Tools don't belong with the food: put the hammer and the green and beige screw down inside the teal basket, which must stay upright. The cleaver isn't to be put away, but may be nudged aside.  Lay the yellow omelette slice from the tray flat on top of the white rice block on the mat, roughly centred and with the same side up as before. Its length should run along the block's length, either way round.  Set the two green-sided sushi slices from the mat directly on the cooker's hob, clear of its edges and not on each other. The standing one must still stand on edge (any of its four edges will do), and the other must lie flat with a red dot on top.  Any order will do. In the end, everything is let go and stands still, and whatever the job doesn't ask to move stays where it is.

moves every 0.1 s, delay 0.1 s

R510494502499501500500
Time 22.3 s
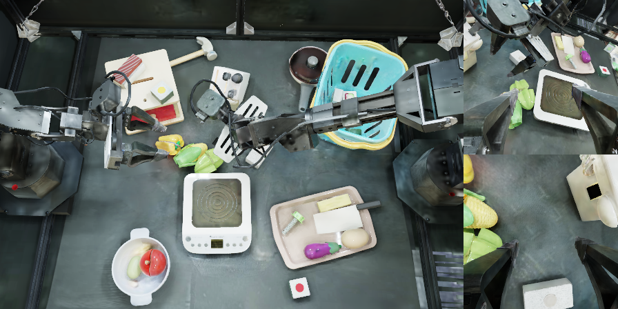C568 R498714354471586543557479580061 L468682331593537504517470406060

R521488504498503501500
R534473509497505503500
R542461513496506505500
R544457521495508506483
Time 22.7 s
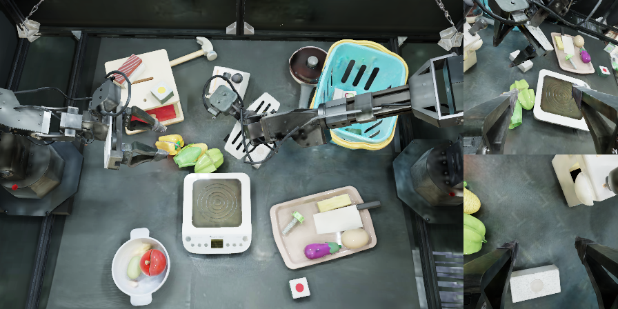C568 R509710356474587541561481577061 L468682331593537504517470406060

R543457528494509506483
R538459540493512506490
R534461548492513506500
R522463555491515506500
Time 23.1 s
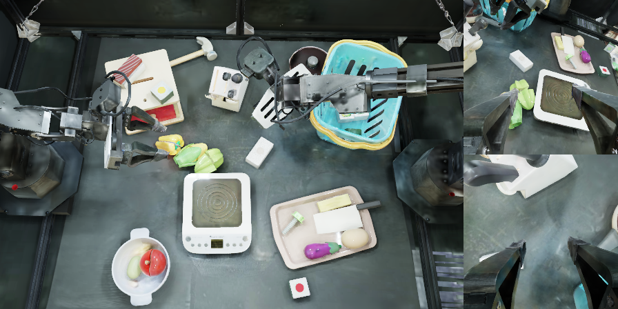C568 R521698366474589538569490571044 L468682331593537504517470406060

R512464558491516506500
R487466554492515508500
R469470549492513507500
R450481536493510506500
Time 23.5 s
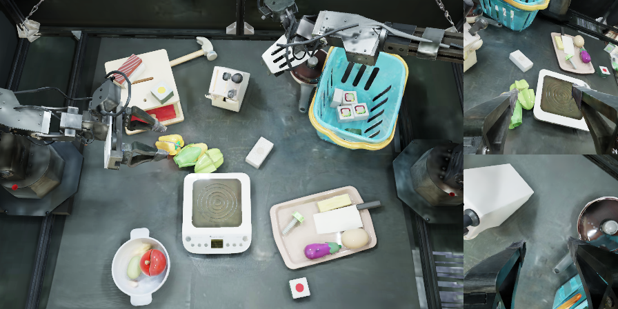C568 R523687388475591533583503555044 L468682331593537504517470406060

R441486527494509505500
R437491521495508505500
R437495519494508505500
R447503519496506504500
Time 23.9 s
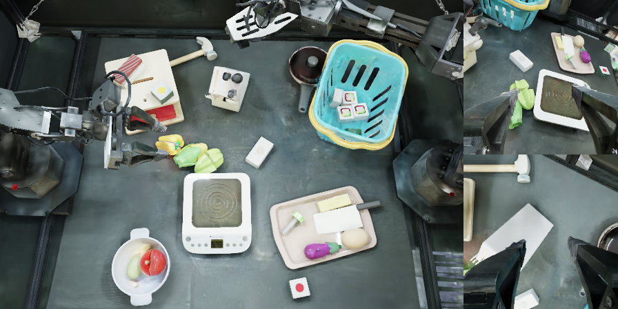C568 R504686398475593529589510544044 L468682331593537504517470406060

R457510519498503503500
R469518520499501503500
R478521522500501503500
R485524525
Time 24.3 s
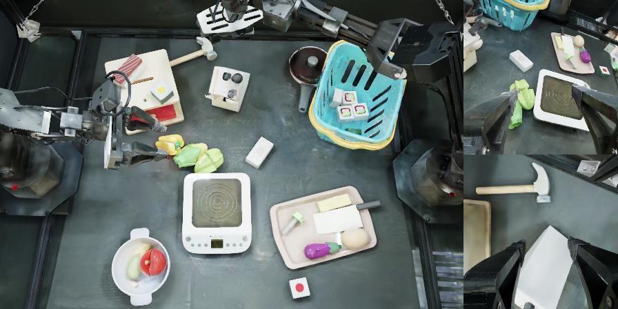C568 R493695404475593526590512541044 L468682331593537504517470406060

R487523527502500503500
R488523525502499503500
R488522524502499503500
R489515519501499503500
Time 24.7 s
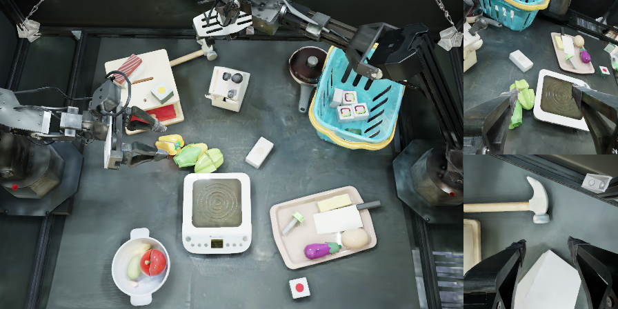C568 R490707412476593526590512541044 L468682331593537504517470406060

R491509516502500503500
R493499510502500503500
R494492506502499503500
R494487504502499503500
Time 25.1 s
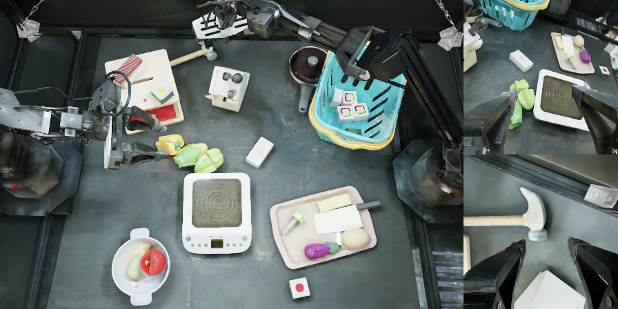C568 R490712415476593526591512540044 L468682331593537504517470406060

R494487504502499503500
R495488503502499503500
R495489502
R495488502
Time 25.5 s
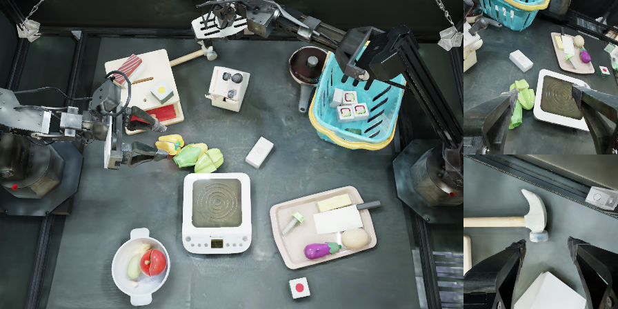C568 R489712415475593527590513541044 L468682331593537504517470406060

R496488502
R497488503
R496489502
R496487502
R497488501
R497487502
R496488502
R497489501
R497488501
R496488502
R497489501
R497488501
R497489501
R497489501
R497489501
R497489501
R497489501
R497489501
R498489502
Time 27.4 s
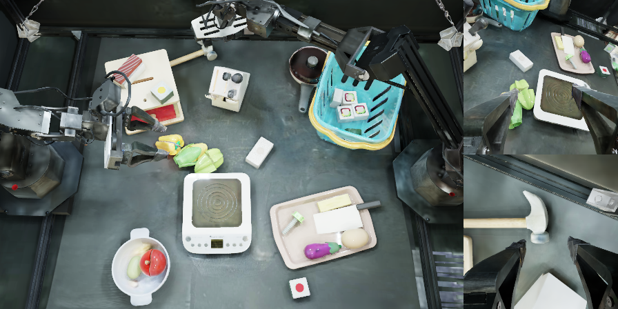C568 R489712415474593527590513541044 L468682331593537504517470406060

R494495498500501501500
R489503493499502500500
R489513494
R491522491
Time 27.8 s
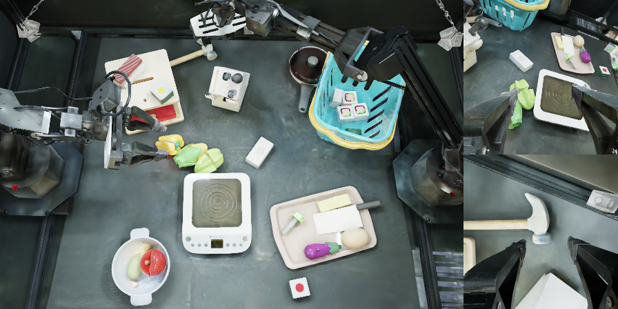C568 R488713415475593527591513539044 L468682331593537504517470406060

R493518493
R495517494
R497518495
R498519494
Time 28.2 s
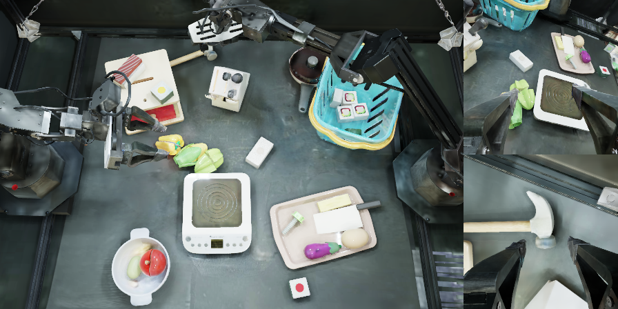C568 R486717415474593527591514539044 L468682331593537504517470406060

R498517494
R498514494
R498513495
R497512494
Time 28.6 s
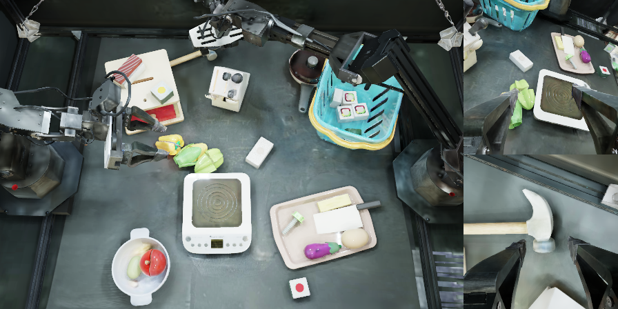C568 R487720415474593527591514539044 L468682331593537504517470406060

R498513494
R498514494
R497510494
R498508495
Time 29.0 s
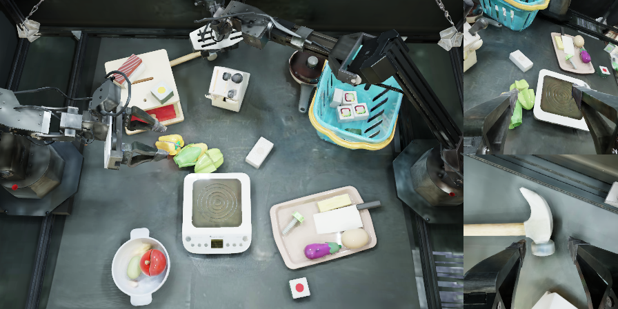C568 R487723415474593527591514539044 L468682331593537504517470406060

R497506494
R498506494
R498506495
R498506494
R497505494
R498506494
R497505494
R498505495
R498504495
R498505495
R497504495
R498505495
R497503495
R497505494
R498505495
R498504495
R497505494
R497504496
R497504496
R497504495
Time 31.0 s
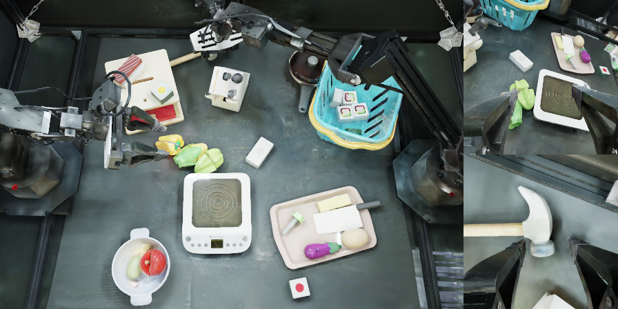C568 R487724415475593527591513539044 L468682331593537504517470406060

R497502496
R497502495
R497502495
R496505494
R495506492
R495509490
R495509489
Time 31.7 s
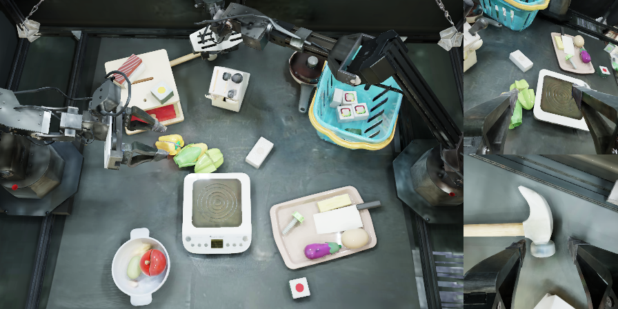C568 R486724414474593527591514539044 L468682331593537504517470406060

R496508491
R498507493
R498506494499500500460
R498506494500500500460
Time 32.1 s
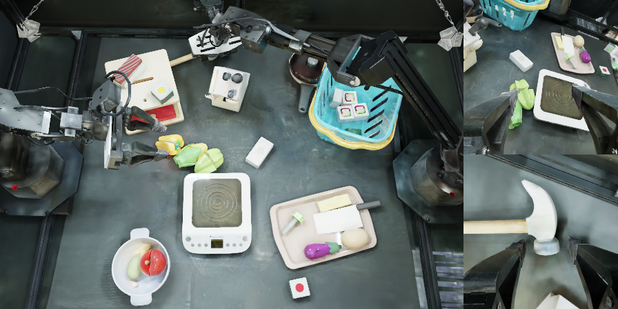C568 R486725413474593527591514539030 L468682331593537504517470406060

R498505494499500500470
R498504494499500499475
R499504495499500499475
R498505495499500499475
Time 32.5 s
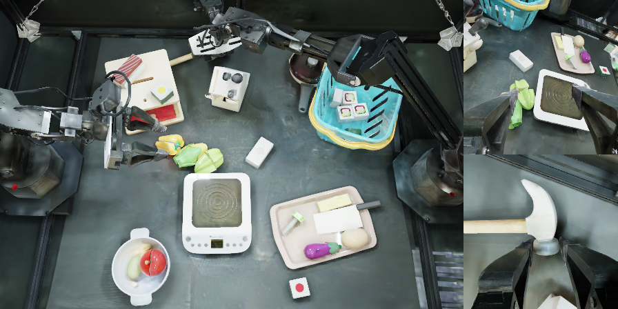C568 R486725413474593527591514539026 L468682331593537504517470406060

R498504495
R498504495
R498504496
R498505496
R498504496
R498504496
R498504496
R498504496
R497503496
R498504496
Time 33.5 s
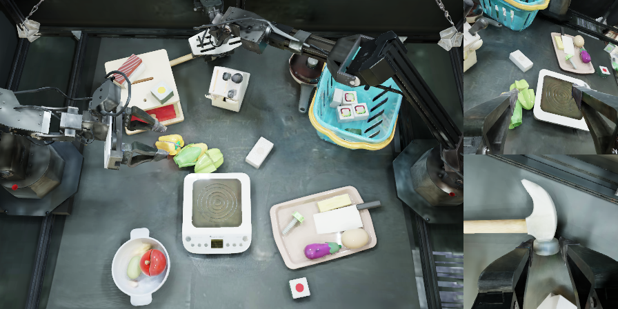C568 R486725413475593527591514539026 L468682331593537504517470406060

R498504496
R498504496
R499492497502502501490
R500481498504505501490
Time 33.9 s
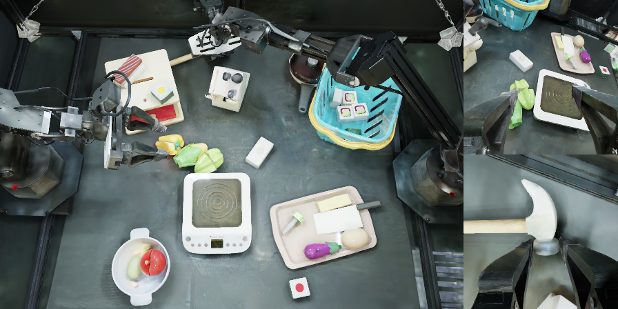C568 R486725413475593527591514538026 L468682331593537504517470406060

R502466500506507502490
R502452501507507503490
R503438503509506505490
R503431502510505506490
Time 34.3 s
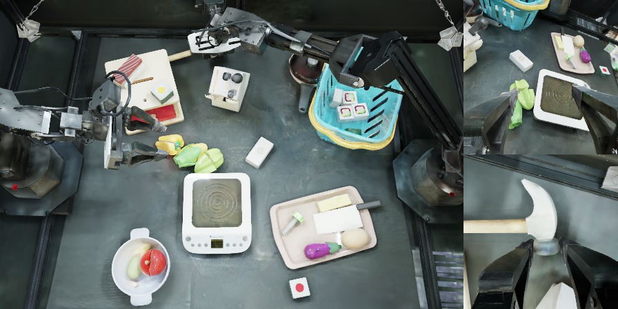C568 R487717413477591535595512530026 L468682331593537504517470406060

R505427499511504506490
R507424496511503507490
R516426492511502506490
R524429490511502506490
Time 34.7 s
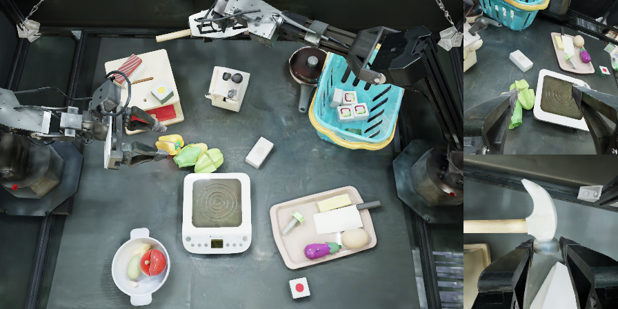C568 R490696412475585546595514527026 L468682331593537504517470406060

R540440487505497501490
R552450483500492495490
R563460482497490492490
R571469484496491491490
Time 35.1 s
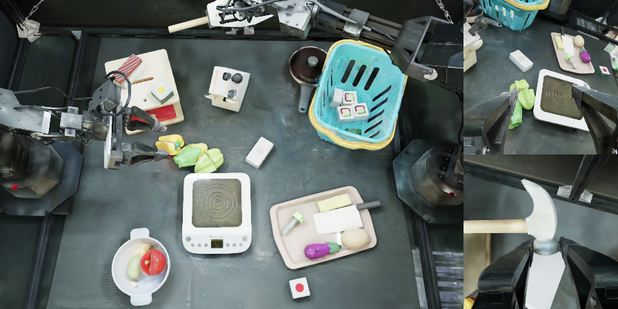C568 R502682405474585546594511534026 L468682331593537504517470406060

R573474484495491491490
R572476482495491491490
R572479481495491491490
R572482480495491490490
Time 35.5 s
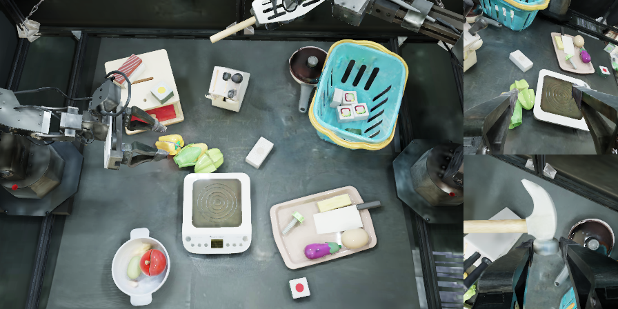C568 R528672397479591536588501547026 L468682331593537504517470406060

R572488481494491490490
R573495481494491490490
R573505481494491490490
R572513481494492490490
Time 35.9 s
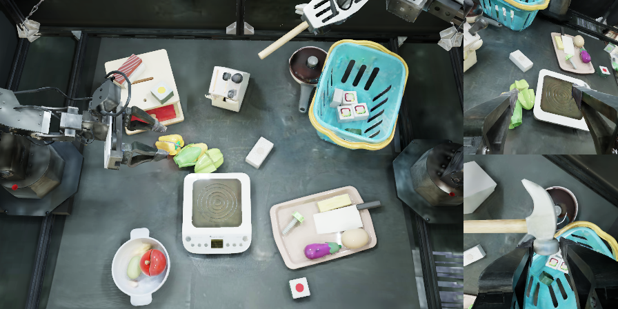C568 R553668390486595528581495558026 L468682331593537504517470406060

R567521481494492490490
R564526482494493490490
R554526485495494491490
R546524488495495492490
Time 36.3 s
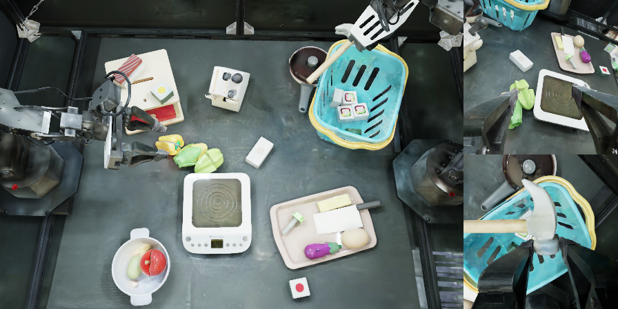C568 R574674383494598521574490567026 L468682331593537504517470406060

R534519490496496494490
R527516493497497496490
R516512495497498497490
R508508498
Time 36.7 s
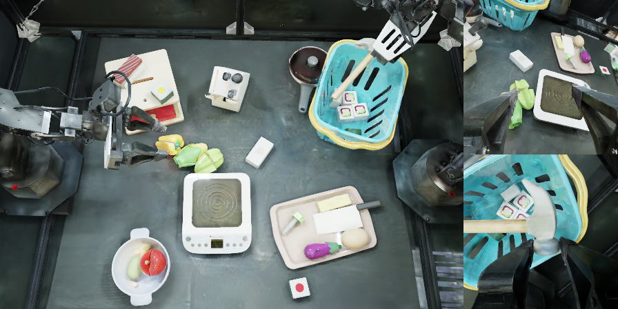C568 R584678381498598518570488571026 L468682331593537504517470406060

R503506500
R502506500
R502507499
R502506499
R502506500
R502506500
R502506500
R502506500
R502506500
R502506500
R502506500
R501505500
R502506500
R502506500
R502506499
R502506500
R502505500
R502505500
R502506500
R502505500
R502506500
R502506500
R502505500
R501518499498499499490
R501531498498498499490
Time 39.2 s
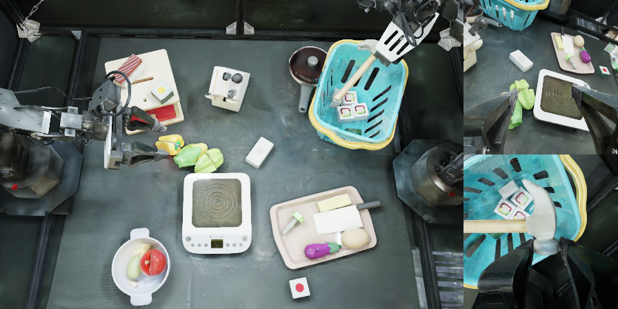C568 R584678380498598518569489571026 L468682331593537504517470406060

R500542498498497498490
R500548499497496498490
R501541498497497498490
R501541499497498498490
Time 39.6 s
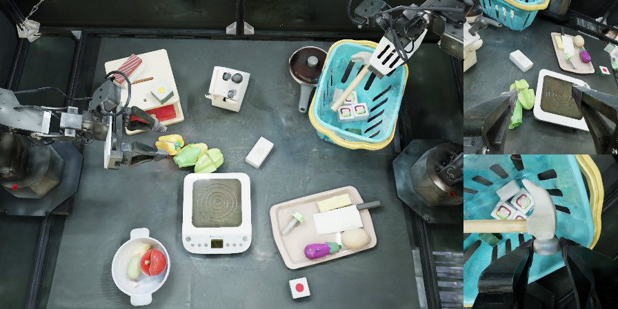C568 R584691380497598518567489574026 L468682331593537504517470406060

R502543499498499498490
R503536498498500498490
R503533498
R503532498498501498490
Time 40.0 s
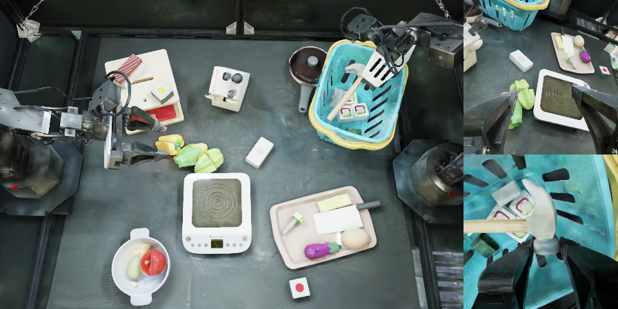C568 R584701380497598518566489575026 L468682331593537504517470406060

R503531498498500498490
R503524497498500498490
R503521497
R503520497497500498490
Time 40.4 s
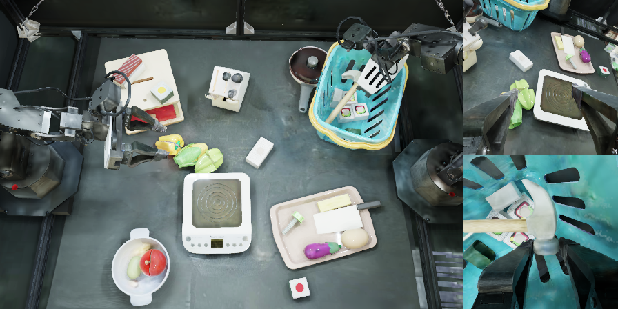C568 R584708380497598518566489574026 L468682331593537504517470406060

R503519496497500498490
R504517496498501498490
R504517496
R503517496
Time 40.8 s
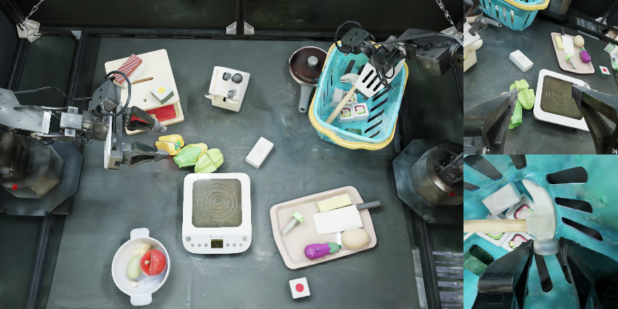C568 R584711381497598518566488574026 L468682331593537504517470406060

R503516496497500498490
R503514496497500498490
R504511495497500498490
R504509495
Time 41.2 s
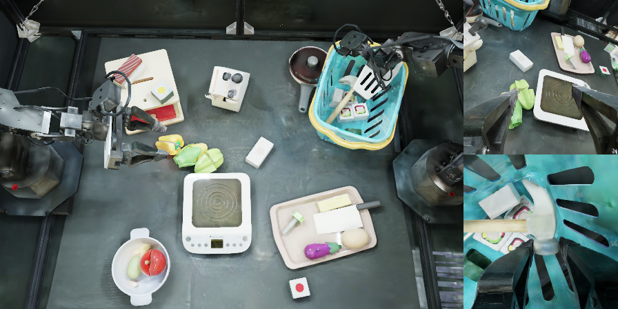C568 R584713381497598517566489574026 L468682331593537504517470406060

R504509496
R504509496
R504508495
R504508495
R504508495
R504508496
R504508496
R504508495
R504508496
R504508496
R504508495
R504508495
R504508496
R504508496
R504508496
R504508495
R504508496
R504508495
R504507496
R504507496
R504508496
R504508495
R504508496
R504508496498500499515
R504508495498500499515
R504508496498500498513
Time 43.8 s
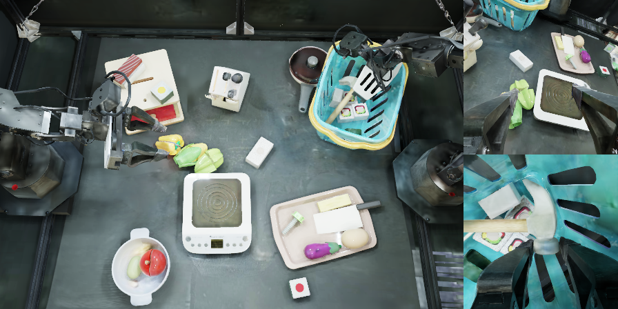C568 R584714381497598517566489574038 L468682331593537504517470406060

R504507496
R504507495498500498500
R504507495
R503507496
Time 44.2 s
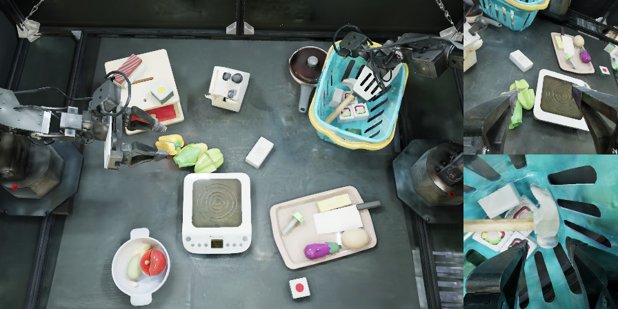C568 R584714381497598518566489574039 L468682331593537504517470406060

R503494496
R504481496
R502457498498494499500
R500440499498488499500
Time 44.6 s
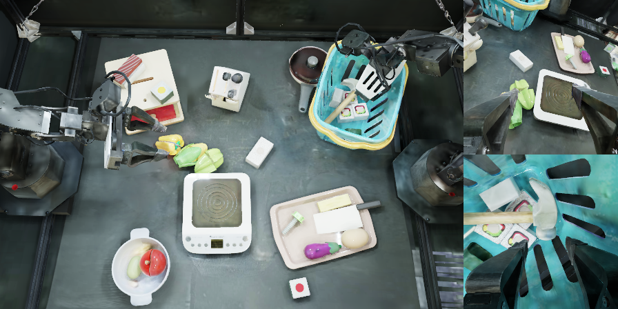C568 R584709380498599516565489575039 L468682331593537504517470406060

R495433490497481498490
R491434481496476497490
R476457460496473497494
R465479443497473497500
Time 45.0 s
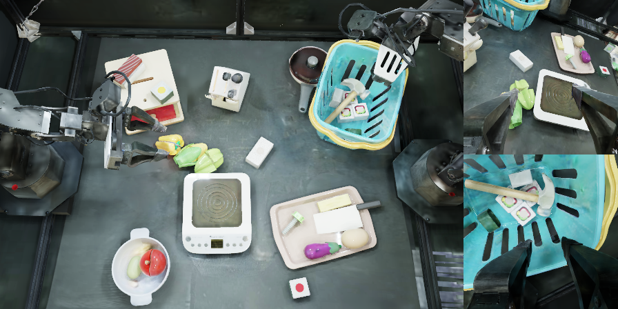C568 R581685374497599513541490590030 L468682331593537504517470406060

R459496432497473497500
R459501431497474497500
R461504432497475496500
R462505432497476496500
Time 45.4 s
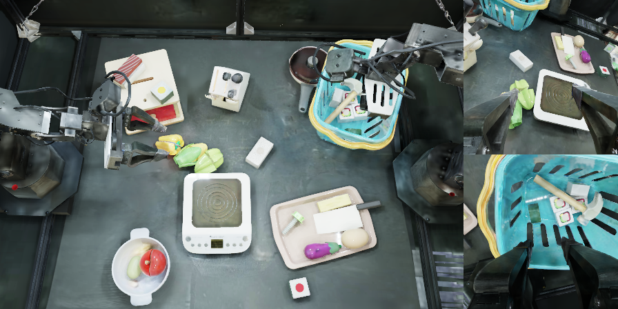C568 R566683350495599509509492599030 L468682331593537504517470406060

R461506432497476495500
R460506432498476496500
R459506431498476496500
R459506431498476496500
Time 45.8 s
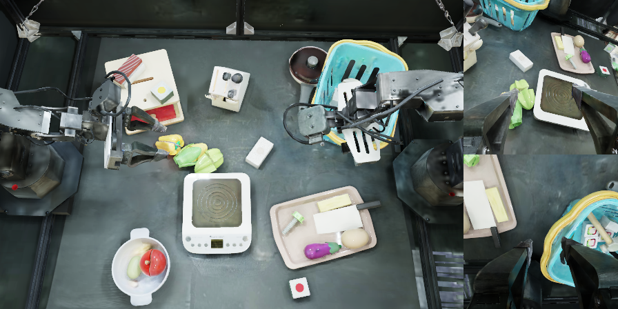C568 R552684326496600505479494598030 L468682331593537504517470406060

R461514432497474495500
R462522433497472495500
R469538446497471496500
R476550457497472497500
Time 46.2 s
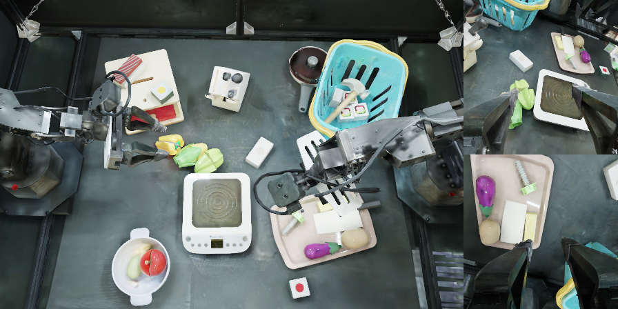C568 R540688307499600502452498588030 L468682331593537504517470406060

R484553475498477497500
R491550485498482497500
R498541494499488497500
R503535497499491497500
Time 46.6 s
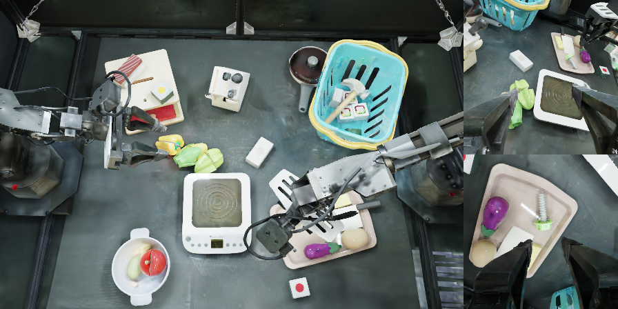C568 R534705298501600499429502570030 L468682331593537504517470406060

R504522499500495497500
R504514500500498498500
R505509500
R505508501
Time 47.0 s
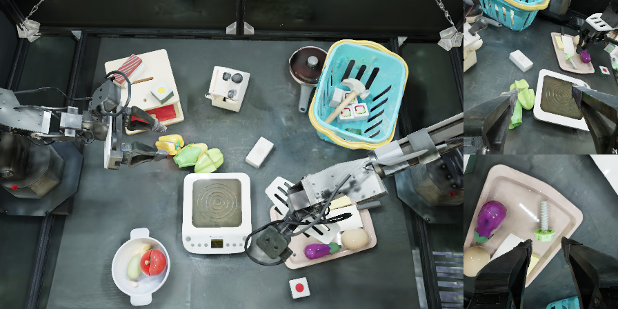C568 R534709297501600498426502567030 L468682331593537504517470406060

R505506501
R505507500
R504506501
R505507501
R505506500
R504506501
R504506501
R504506501
R504506500
R504506500
R505506501
R504506501
R504506501
R504506501
R504506500
R504506500
R504506500
R504506501
R504506500
R504506501
R504506501
R503514500500498498500
R501522499500496498500
R502530499501497497500
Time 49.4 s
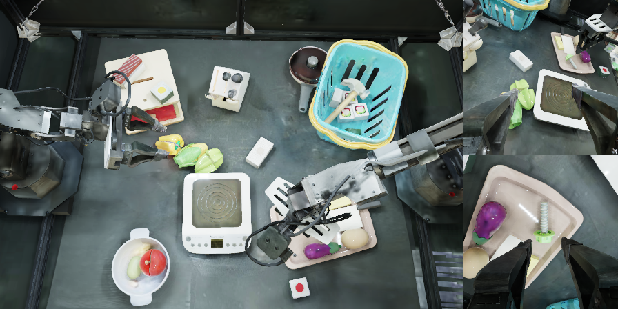C568 R533711297501600498425502566030 L468682331593537504517470406060

R503531501501498497500
R504524501
R504520501
R505520501
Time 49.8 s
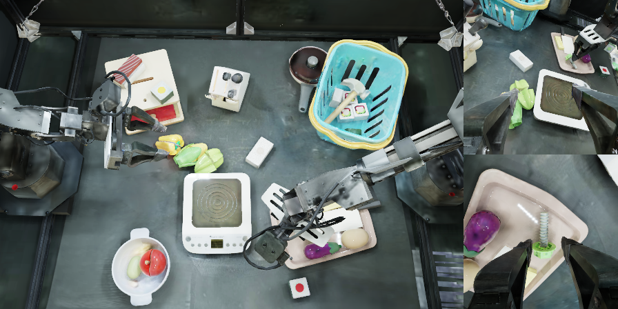C568 R533718297501600498424502565030 L468682331593537504517470406060

R506520501
R506518502
R506515502
R505513502
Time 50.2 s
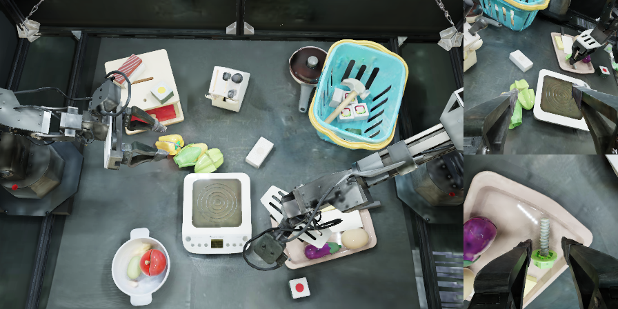C568 R533722297501600498424502565030 L468682331593537504517470406060

R506514502
R507516502
R506514502
R506511502
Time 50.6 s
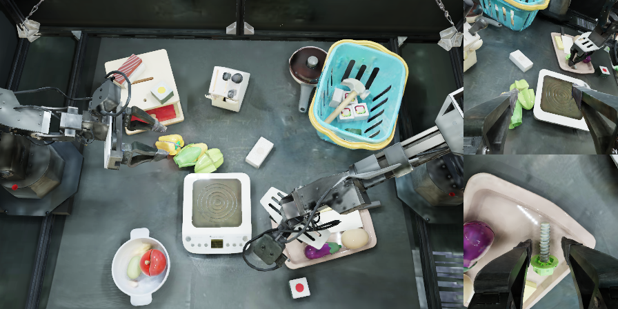C568 R533724297501600498424502565030 L468682331593537504517470406060

R506509502
R506507501500500498470
R506507502500500498470
R506506502500500498483
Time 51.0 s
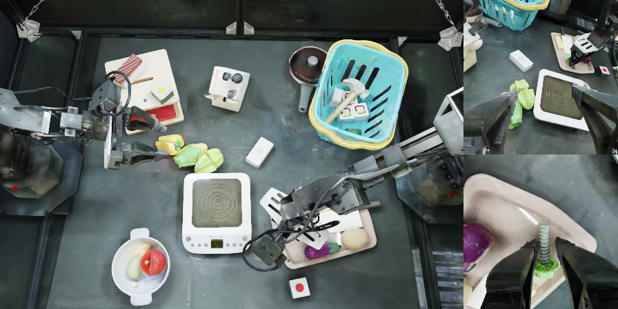C568 R533724297501600498424502565010 L468682331593537504517470406060

R506506502501500498490
R506507502501500498490
R506506502501500498490
R506506502
R506506502
R507506502
R507506502
R507507502
R507506502
R506506502
R506506502
R506506502
R505505501
R505493501
R506481502
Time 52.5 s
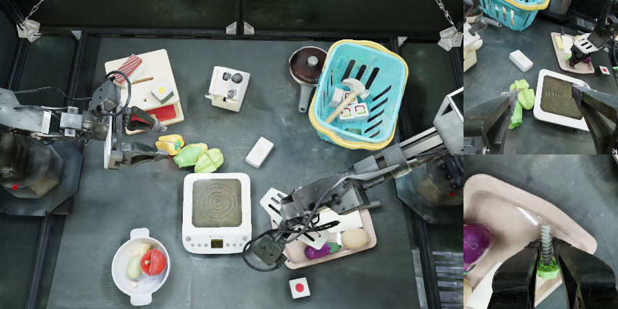C568 R533724297502600498424502564010 L468682331593537504517470406060

R505459501499503498490
R500440499497505500490
R500430503495509501490
R502428509495512501490
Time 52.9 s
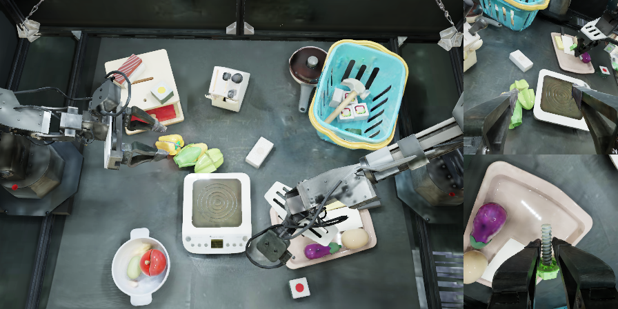C568 R535709297504600497426505567010 L468682331593537504517470406060

R512441528494515501490
R522454543494515501490
R531471555494515501490
R536482559495513500490
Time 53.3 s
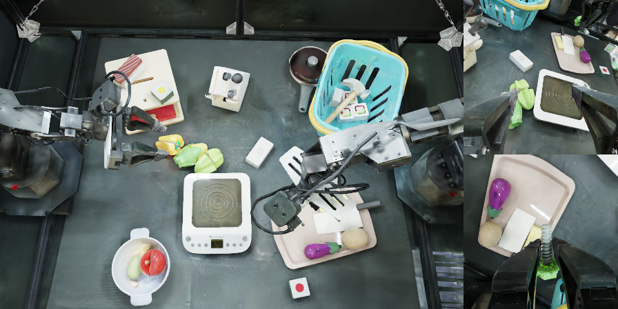C568 R541691309502599490439509578010 L468682331593537504517470406060

R537487559495513500490
R538488559495513499490
R538489559495513499490
R539490558494513498490
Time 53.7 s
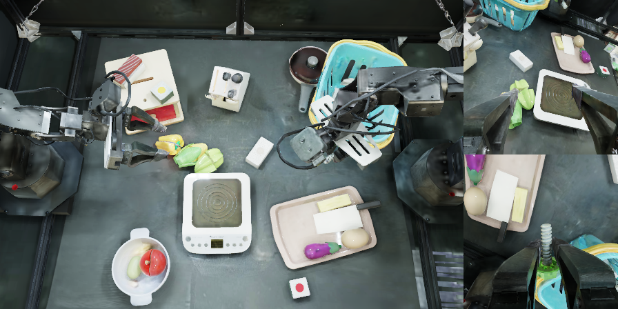C568 R554685330499599485450513586010 L468682331593537504517470406060

R539489557494513499490
R538489558494513499490
R538494557493513499490
R537497558493514499490
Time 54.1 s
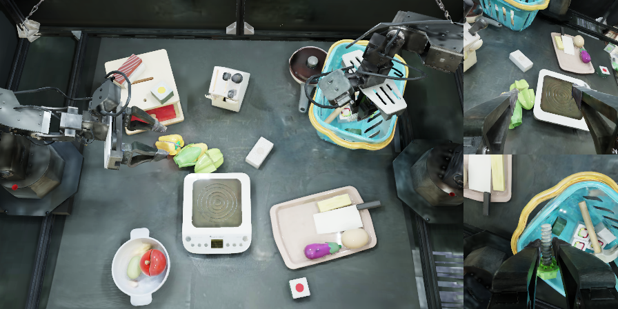C568 R566682348497598480462517591010 L468682331593537504517470406060

R529518550493516499490
R523539541492517499490
R512557523492515500490
R506565509492513500490
